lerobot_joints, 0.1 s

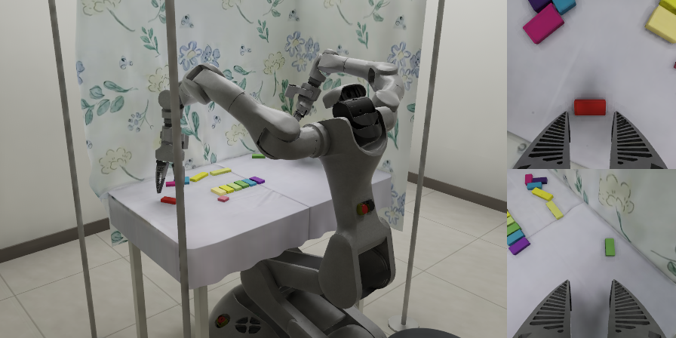R joints 48 -65 -112 -80 42 -50 68, 604 -367 131, 28 32 -91, 76 -65 0, 71. L joints -54 18 146 -71 -62 53 -66, 559 270 44, -7 15 -99, -89 -45 0, 77. Camera -963 1163 765, 72 -61 -34, -65 -76 0
{"right_j1.pos": 48.2, "right_j2.pos": -65.5, "right_j3.pos": -111.6, "right_j4.pos": -79.6, "right_j5.pos": 42.3, "right_j6.pos": -49.9, "right_j7.pos": 68.5, "right_grip.pos": 59, "left_j1.pos": -54.1, "left_j2.pos": 18.1, "left_j3.pos": 145.6, "left_j4.pos": -71.2, "left_j5.pos": -62.3, "left_j6.pos": 52.7, "left_j7.pos": -65.5, "left_grip.pos": 64}

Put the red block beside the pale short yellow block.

{"right_j1.pos": 48.2, "right_j2.pos": -65.5, "right_j3.pos": -111.6, "right_j4.pos": -79.6, "right_j5.pos": 42.3, "right_j6.pos": -49.9, "right_j7.pos": 68.5, "right_grip.pos": 59, "left_j1.pos": -52.6, "left_j2.pos": 17.8, "left_j3.pos": 145.4, "left_j4.pos": -70.3, "left_j5.pos": -62.6, "left_j6.pos": 52.5, "left_j7.pos": -64.7, "left_grip.pos": 65}
